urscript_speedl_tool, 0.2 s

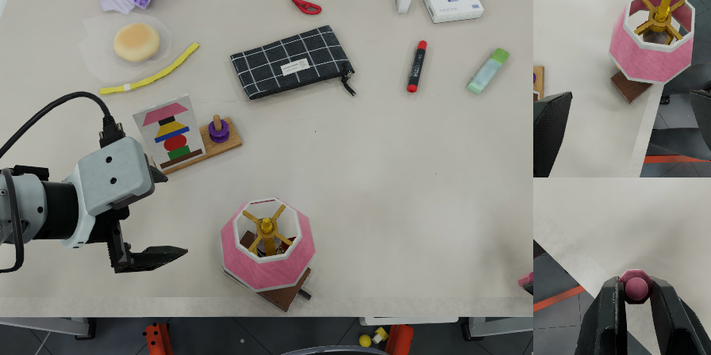R 386 614 132, -35 87 35, 69 -1 72, 21. L -104 416 160, 67 70 24, 33 1 -94, 82. Camera 671, 0 90 44, 100 0 0

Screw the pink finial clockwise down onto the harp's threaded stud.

speedl(in_tool([0.018, 0.001, -0.029, 0.00, 0.00, 0.00]), a=5) # right
rq_move(255) # right
speedl(in_tool([-0.002, 0.000, 0.001, 0.00, -0.01, -0.01]), a=5) # left
rq_move(0) # left
